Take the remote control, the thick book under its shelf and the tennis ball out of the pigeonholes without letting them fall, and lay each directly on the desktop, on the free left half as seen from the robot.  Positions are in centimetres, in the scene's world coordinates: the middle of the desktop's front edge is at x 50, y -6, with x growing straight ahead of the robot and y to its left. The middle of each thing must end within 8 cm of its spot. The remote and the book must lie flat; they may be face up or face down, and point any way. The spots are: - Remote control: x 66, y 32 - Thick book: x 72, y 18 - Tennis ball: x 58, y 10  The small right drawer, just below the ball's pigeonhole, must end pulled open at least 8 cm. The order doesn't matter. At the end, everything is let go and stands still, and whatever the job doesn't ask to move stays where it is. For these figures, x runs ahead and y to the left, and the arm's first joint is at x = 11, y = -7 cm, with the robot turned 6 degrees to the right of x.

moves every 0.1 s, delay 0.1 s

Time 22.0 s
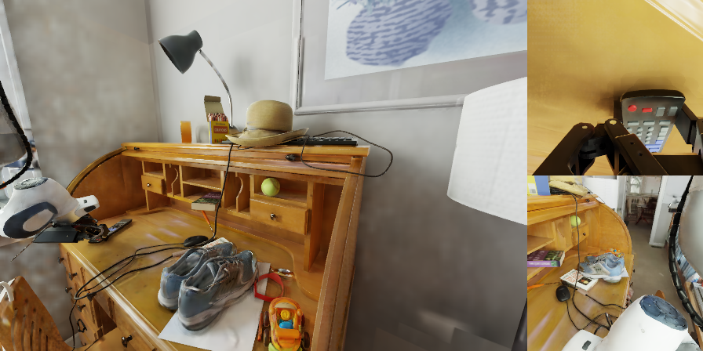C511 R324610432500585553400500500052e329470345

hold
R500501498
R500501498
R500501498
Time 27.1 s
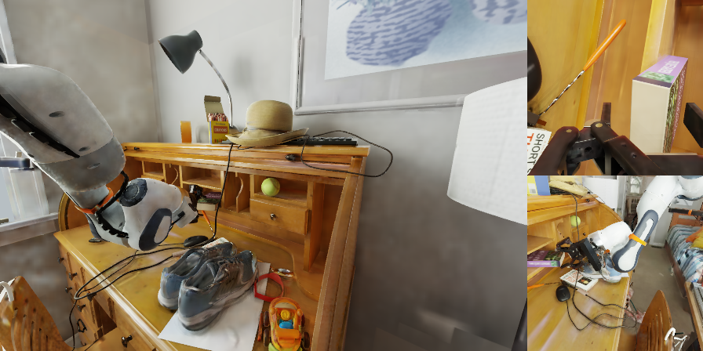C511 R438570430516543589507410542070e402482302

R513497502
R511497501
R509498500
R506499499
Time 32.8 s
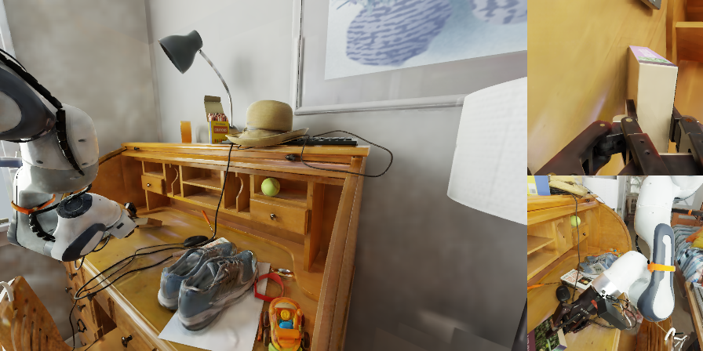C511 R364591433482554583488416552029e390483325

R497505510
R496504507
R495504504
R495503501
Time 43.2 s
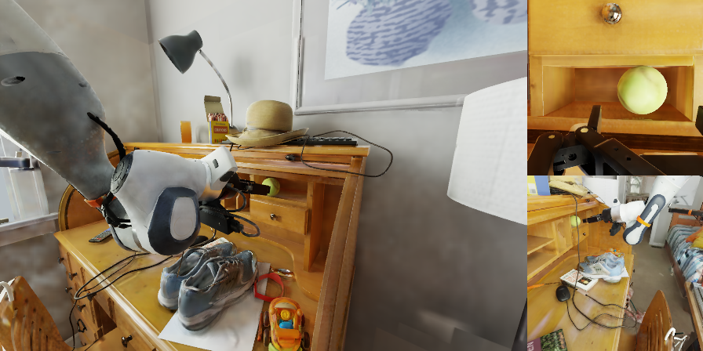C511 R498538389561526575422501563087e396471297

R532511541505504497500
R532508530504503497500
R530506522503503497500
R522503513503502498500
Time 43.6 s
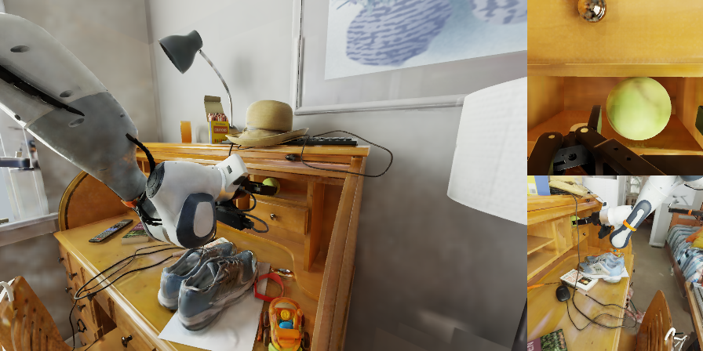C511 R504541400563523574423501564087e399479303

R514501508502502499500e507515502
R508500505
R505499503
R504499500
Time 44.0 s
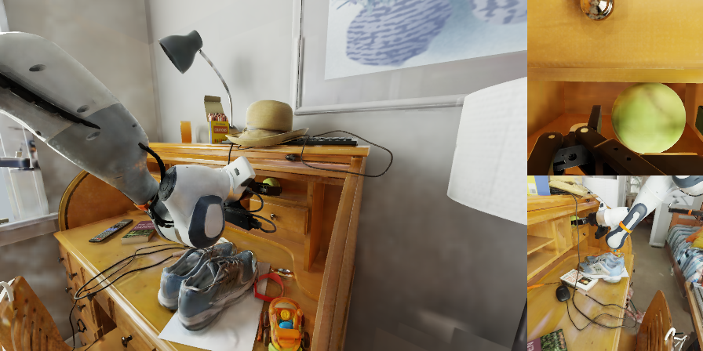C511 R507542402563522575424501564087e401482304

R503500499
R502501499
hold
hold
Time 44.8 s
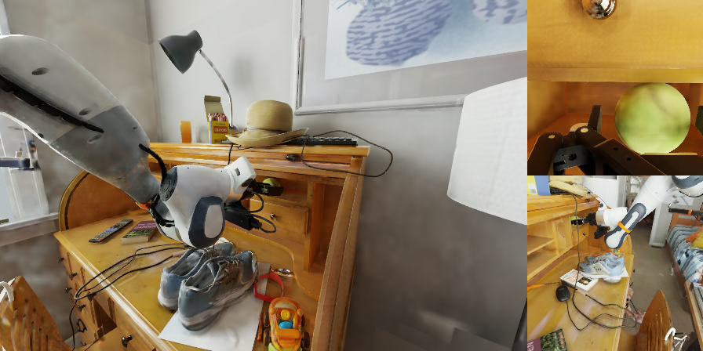C511 R508542402564521574425500566087e402483304

R500500500500500500460
R500500500500500500460
R500500500500500500460
R500500500500500500460
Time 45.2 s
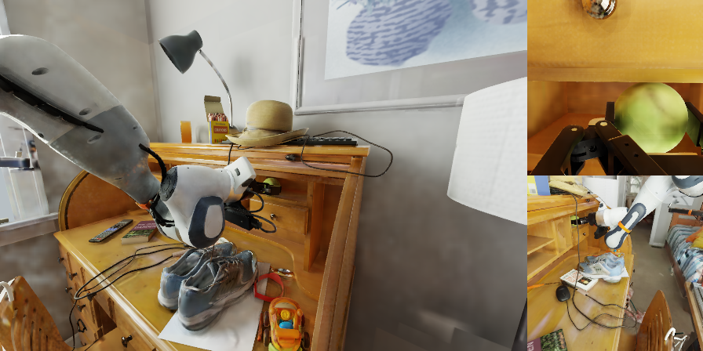C511 R508542402564521574425500566061e402483304

R500500500500500500460
R500500500500500500460
R499500500500500500460
hold
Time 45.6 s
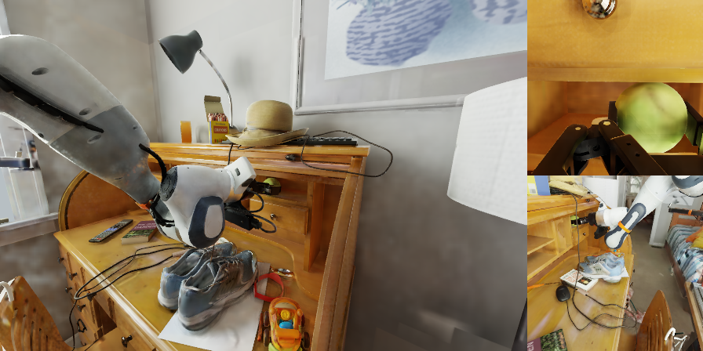C511 R508542402564521574425500566060e401483304

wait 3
R491499490
R483499481
R473498469499500501490
R466497460497501502490
R458495449493505506490
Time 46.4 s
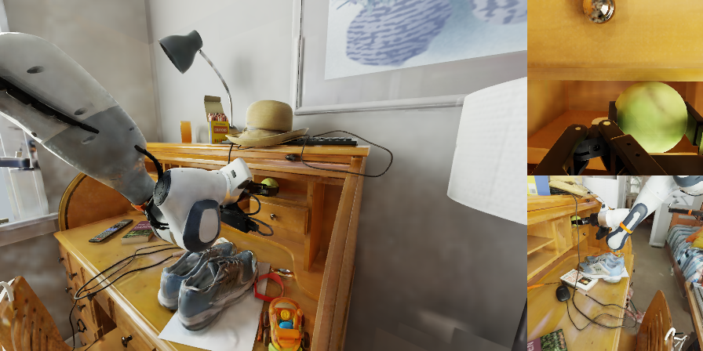C511 R504542398564520574425500566059e399479303

R451491442490508509490
R438487437487512513490
R428485432484514515490
R414493441482511516490
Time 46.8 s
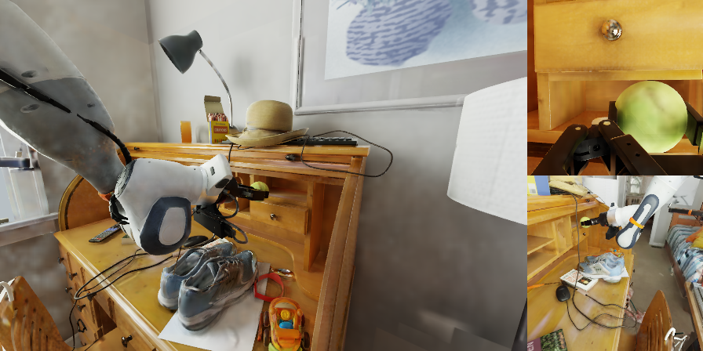C511 R494541383569532565431499573059e389464299

R403500452482507516490
R398510472485501514490
R399517487487497512490
R403522499489494510490
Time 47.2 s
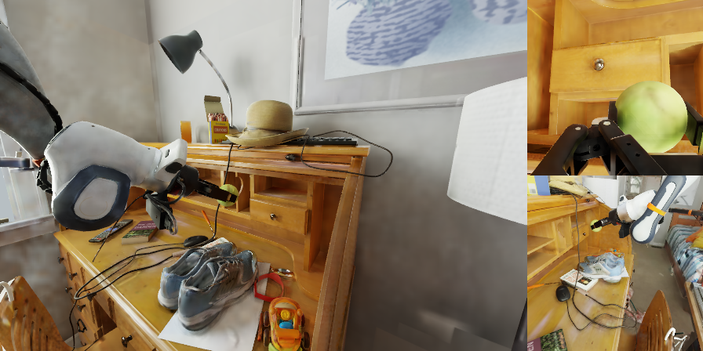C511 R468544376564551558433500574059e370448298

R408523506490492508490
R412522511491491507490
R414521512491491507490
R416521514491491506490
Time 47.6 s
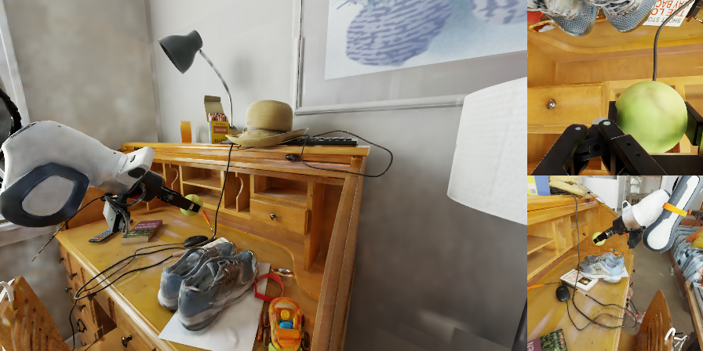C511 R441554381553562558426500567059e358444298

R417520515491490506490
R418521516490489506490
R420521517490488506490
R423522518489488505490
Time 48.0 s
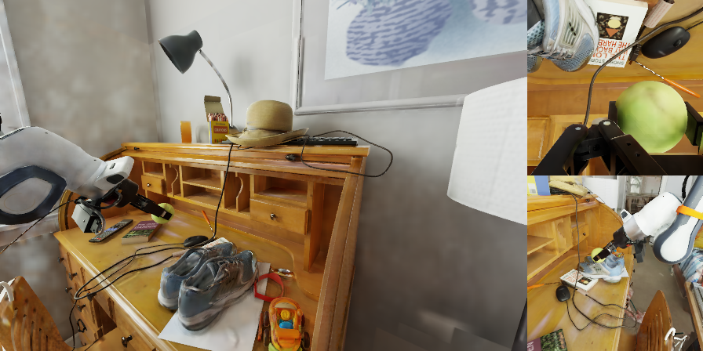C511 R416564388541571557418500558059e351442300

R424523519489487505490
R425525521488486505490
R426526523488485505490
R428528525488485504490
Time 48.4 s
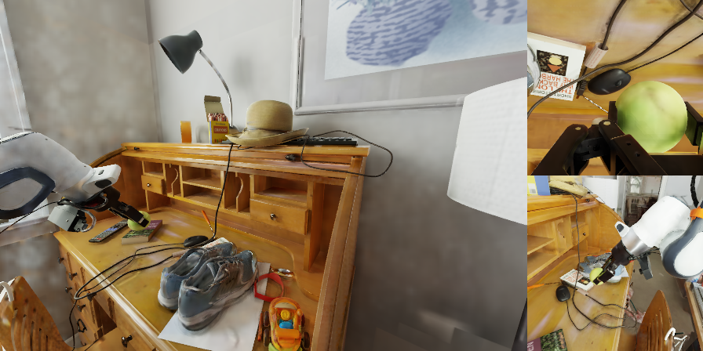C511 R392574394527581552411502545059e346442304

R428531528488484505490
R431535532489484505490
R434539534489485506490
R451546530491488504490
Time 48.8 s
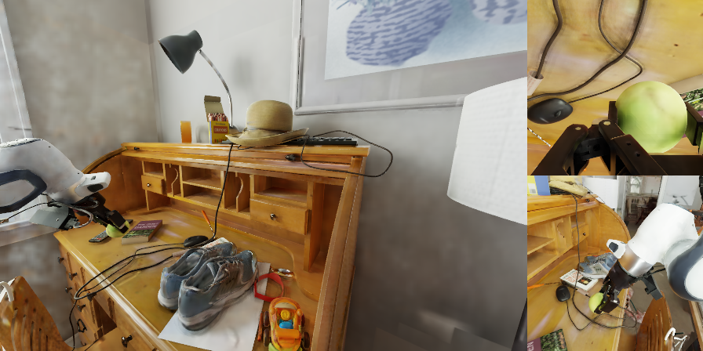C511 R368584399515588544404502529059e343444311

R466551526493491503490
R484552520496495502490
R497551515
R505541514
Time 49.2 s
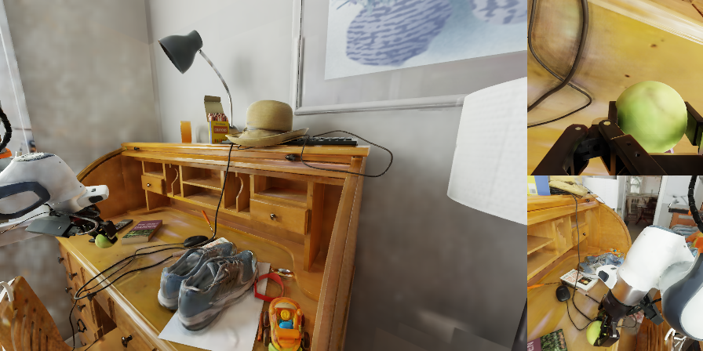C511 R357598403508592538402500521059e344450323

R507532514
R507518514503500499490
R507507514503499498490
R506502511
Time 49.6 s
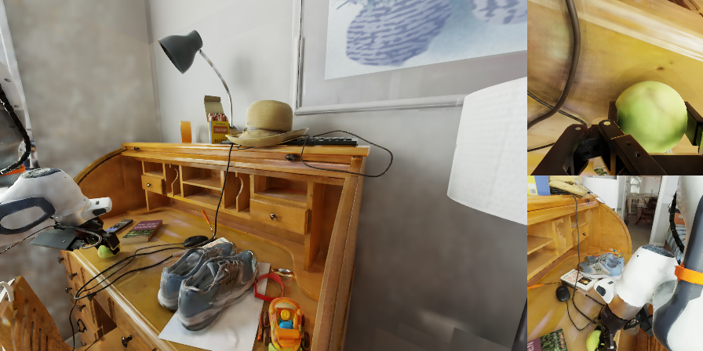C511 R358606404508592538402500521059e348456330

R506503509
R505503509
R505502509
R505503507
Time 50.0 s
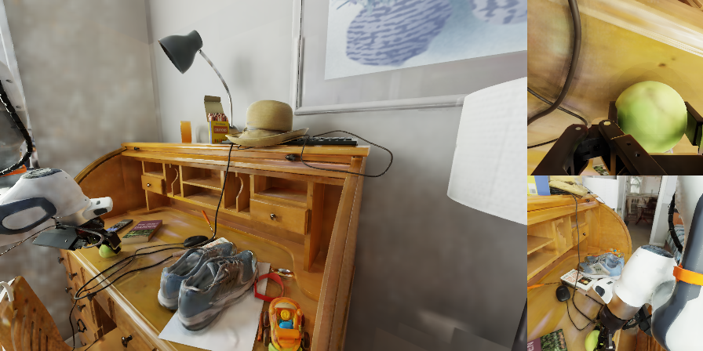C511 R358606405509592539402501520059e348457331

R503503505
R501503502
R499502500
R499502499
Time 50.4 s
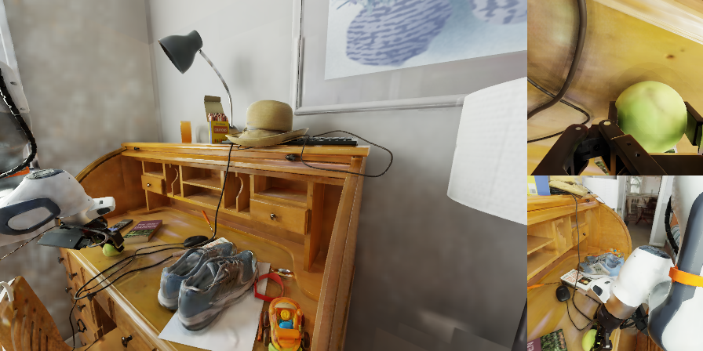C511 R360606406509591540402501520059e349458331

R499502499
R499502499
R498502499
R498502498
R498502498
R498502498
R498502498
R498502498500501501521
R498502498500501501521
R498502498500501501521
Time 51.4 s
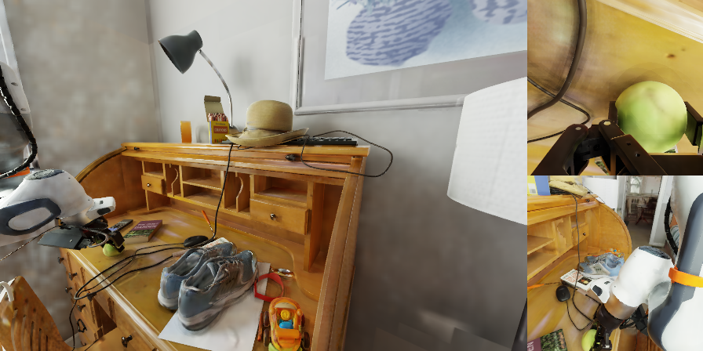C511 R360606406509591540402501520066e349458332

R499500499500501501514
R499495501501501501505
R500493502
R500493501
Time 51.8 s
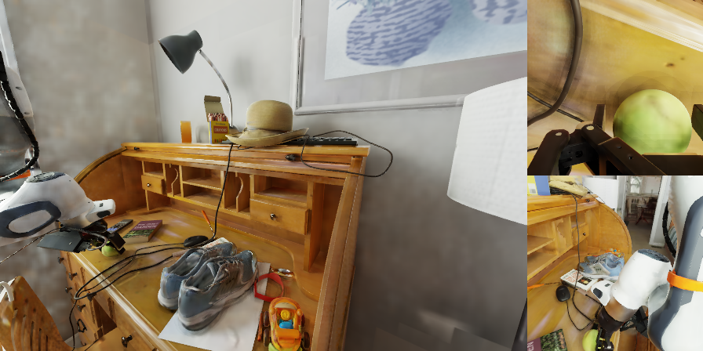C511 R359608406509591540402500521080e350459333

R500494500
R499494499
R498495499
R498496498
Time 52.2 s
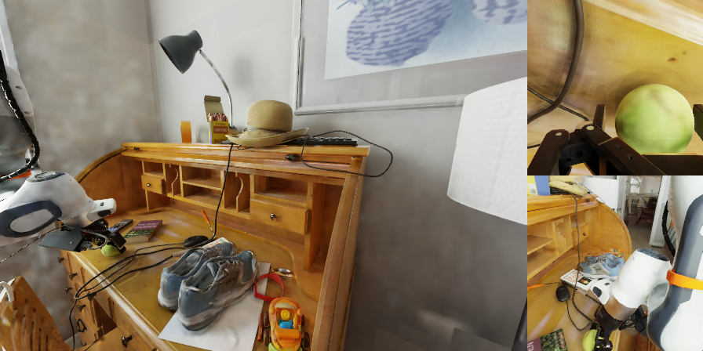C511 R360607407509591540402500521080e350459332

R498498497
R498486494
R498473492
R500450488
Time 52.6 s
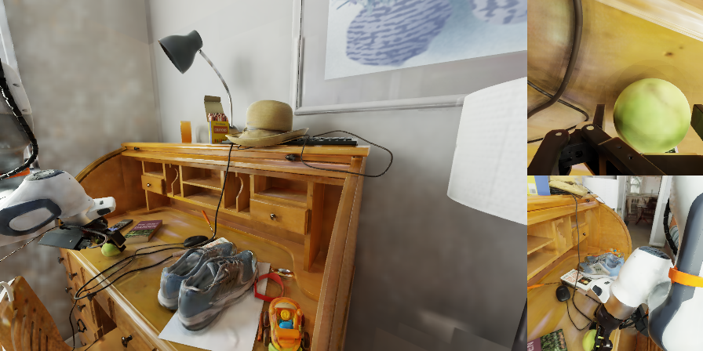C511 R359605407509591541402500521080e348456329

R502432485499501500500
R522427477502506498500
R541429470505510497500
R560442463507514496500
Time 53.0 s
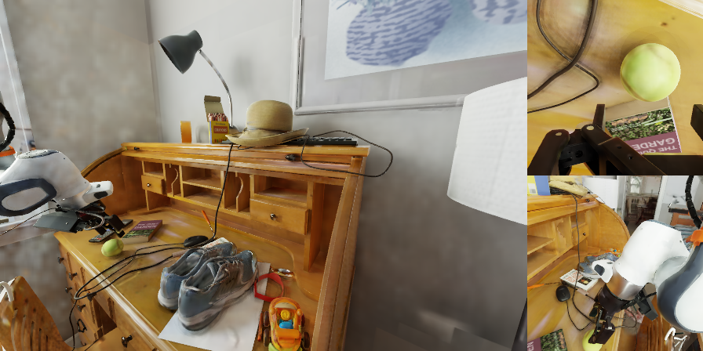C511 R364585405512589544403501524080e343446315

R573456460508516495500
R580465459509518494500
R578467465510518494500
R575466471512517494500
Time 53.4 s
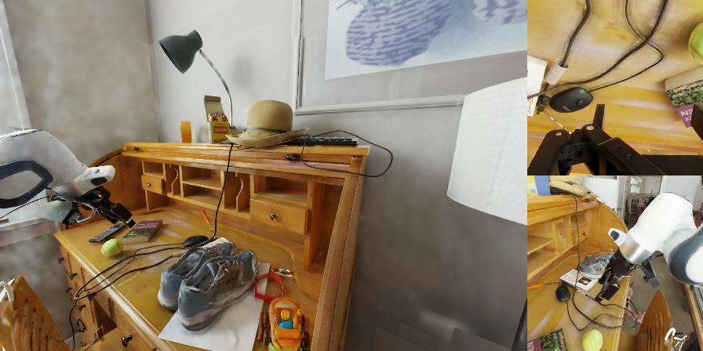C511 R388573393525584548409504541080e342440301

R575465474513517494500
R578465475513516494500
R580467476512515494500
R583471478512513494500
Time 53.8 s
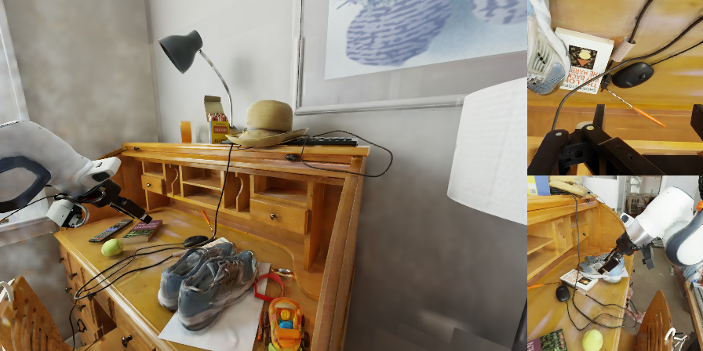C511 R411563383539576552417503556080e344439296

R586474481512512494500
R590479485512509494500
R594486488511507495500
R597495492510504495500
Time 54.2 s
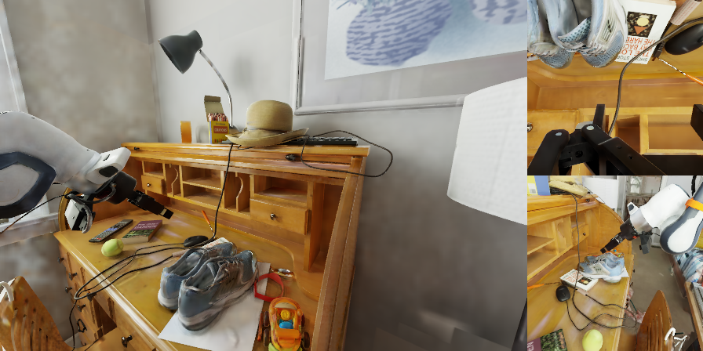C511 R434554375550567555424502565080e351441294

R601500494510501495500
R602506497510499494500
R604510498509497494500
R604513501509496494500
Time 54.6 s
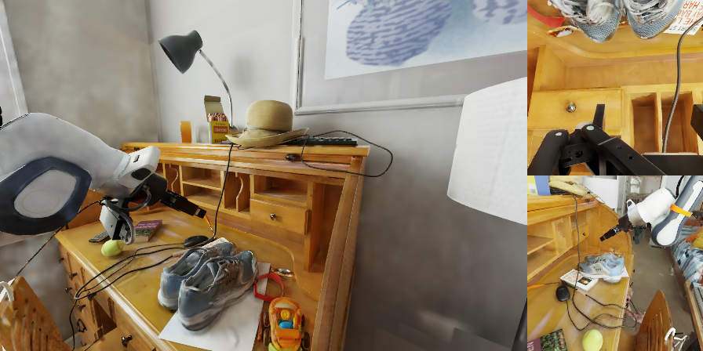C511 R461552369554560559425501567080e367447293

R604514505509495494500e584559499
R595516515509496494500e577562502
R586519525508496495500
R572523538507497495500
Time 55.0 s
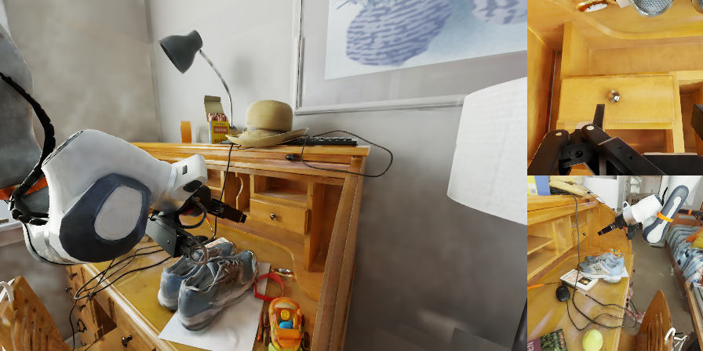C511 R486554367555553564424501565080e386459291

R563524546506497496500
R553524548505498497500
R547524547503498497500
R539522539502499498500
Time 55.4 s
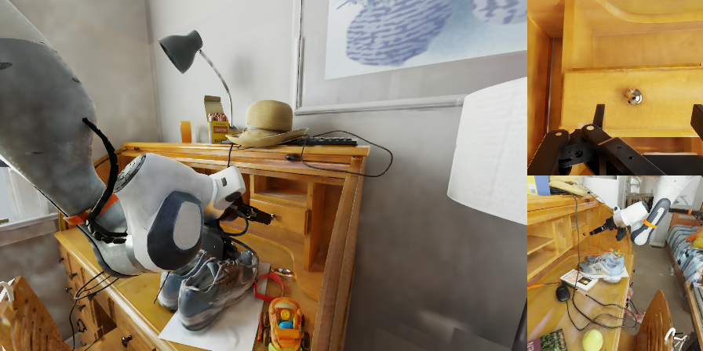C511 R500558378555549568423500563080e397471293

R533520533
R524516523
R517513516
R512511510
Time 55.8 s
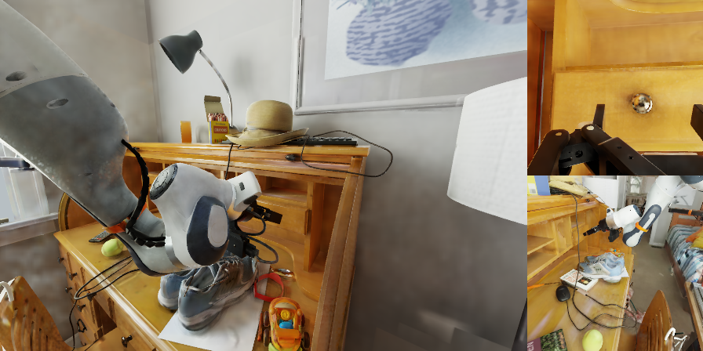C511 R506560385555547569422499563080e402479294

R508511508
R506511507
R505511507
R504510506
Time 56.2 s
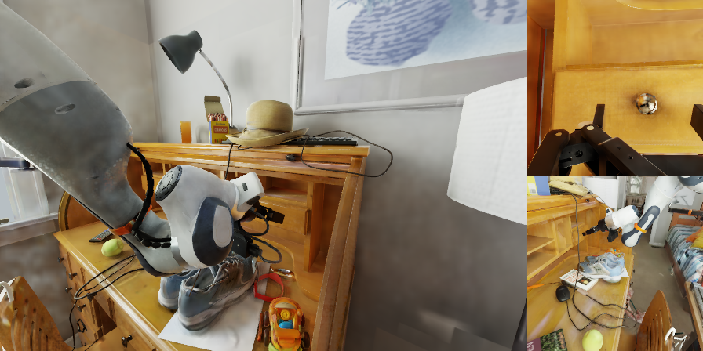C511 R507561385555547569422500563080e403481295

R503508504
R503504502
R502501499
R502499498
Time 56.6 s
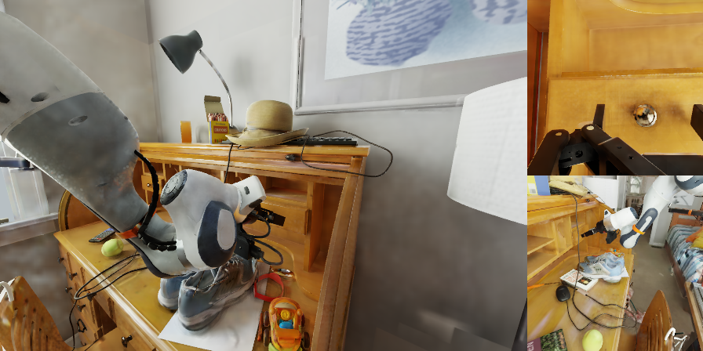C511 R508563387555547569422500563080e404483296

R500499498
R499499498
R498499499
R498499500
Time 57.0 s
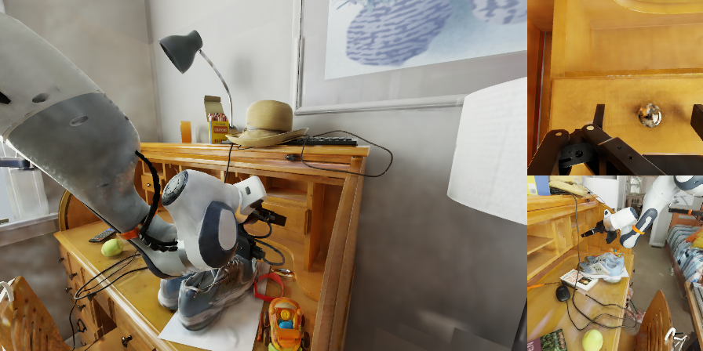C511 R509563387555547569422500563080e404483296

R498499500
R498499499
R498499499
R498499499
R498499499500500500460
R498499499500500500460
R498499499500500500460
R498498499500500500460
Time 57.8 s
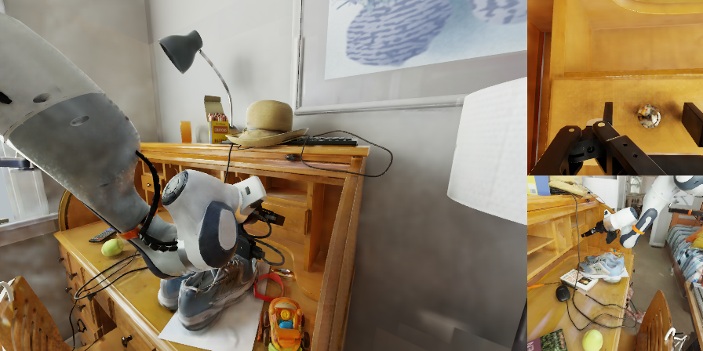C511 R509563387555547568422500563057e404483296

R498499499501500500460
R498499499501500500460
R498500499501500500463
R499500500501500500473
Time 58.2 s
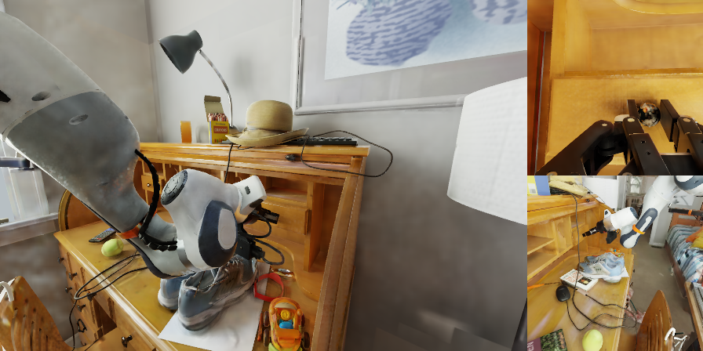C511 R508563387555547569422500563022e404483296

R500500499500500500478
R500500499500500500478
R500500499500500500478
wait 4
R493500489
R486500477
R479500466
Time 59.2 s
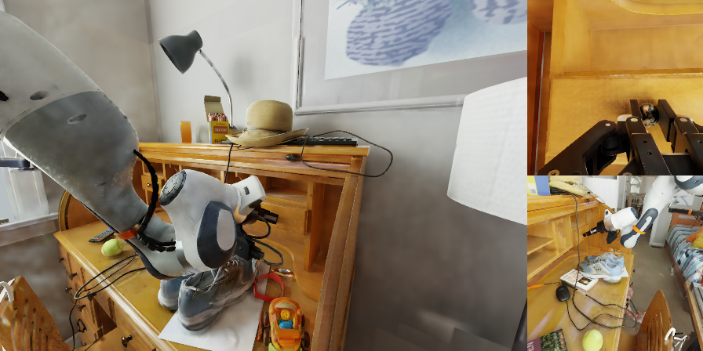C511 R507563385555547569422500563022e403481295

R475500459
R474500457
R474500456
R477500462
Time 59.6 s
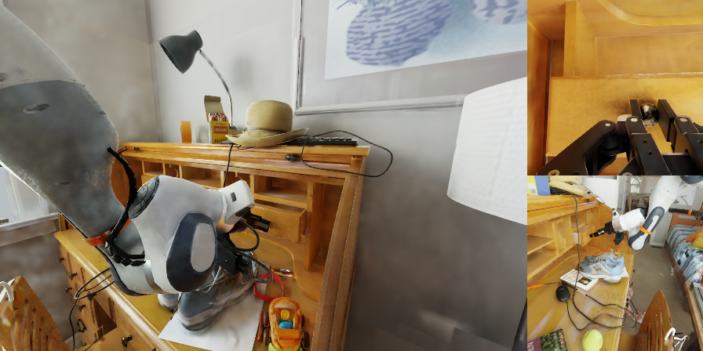C511 R500563374555546570422499562022e400476293

R481500469
R489499480
R495499490
R499499497
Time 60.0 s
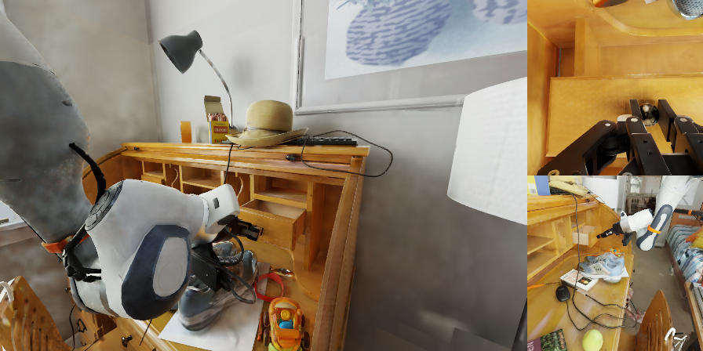C511 R495563366555547569422499562022e398472291

hold
R502499501
R502499502
R502499502
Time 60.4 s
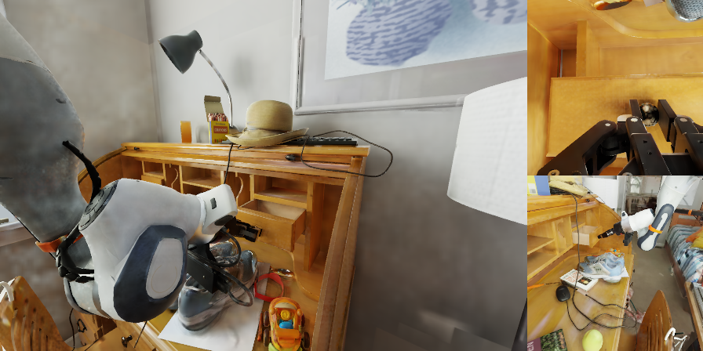C511 R495563365555547569422499563022e398471291

R502499502
R502499502
R502499502
R502499502
